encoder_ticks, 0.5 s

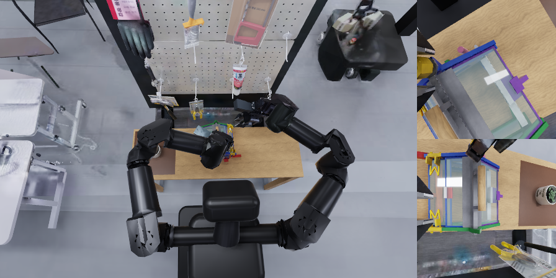R joints -75 -45 78 -97 -30 42 60, 496 -112 312, -1 50 -87, 100 3 0, 25. L joints -92 14 -109 -111 -151 -64 50, 366 -12 243, 1 1 -100, 87 -49 0, 39. Camera 63 48 1354, 32 -1 -95, -3 -100 0
1195,1536,2933,944,1711,2521,2735,25,998,2204,813,784,330,1314,2618,39

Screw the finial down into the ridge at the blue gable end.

1195,1536,2933,944,1711,2521,2735,26,1107,2186,954,820,408,1087,2525,40
